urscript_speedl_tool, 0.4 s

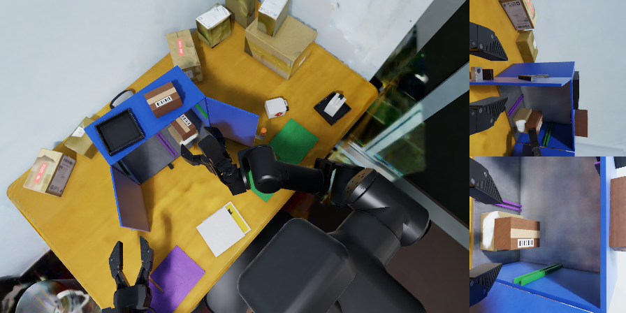R -137 913 360, -56 50 66, 76 0 65, 88. L -290 852 20, -21 21 95, 98 0 22, 56. Camera 1028, 0 95 31, 100 0 0

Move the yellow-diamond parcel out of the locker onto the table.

speedl(in_tool([-0.002, 0.001, 0.004, 0.00, -0.01, -0.01]), a=5) # right
rq_move(47) # right
speedl(in_tool([0.000, 0.000, 0.000, 0.00, 0.00, 0.00]), a=5) # left
rq_move(122) # left
